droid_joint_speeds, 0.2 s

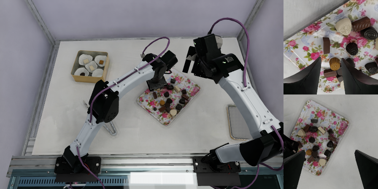R joints 22 79 86 -57 20 31, 327 -216 258, 68 -9 -72, -24 -96 -10, 87. L joints -47 136 127 -68 -16 -65, 351 -52 76, 35 4 -94, 32 -94 8, 34. Camera -171 0 948, 49 2 -87, 0 -100 -2

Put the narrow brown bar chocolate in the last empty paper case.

[0.00, 0.00, 0.00, 0.00, 0.00, 0.00, 0.00, 0.01, 0.01, -0.10, 0.09, 0.02, 0.17, 0.68]
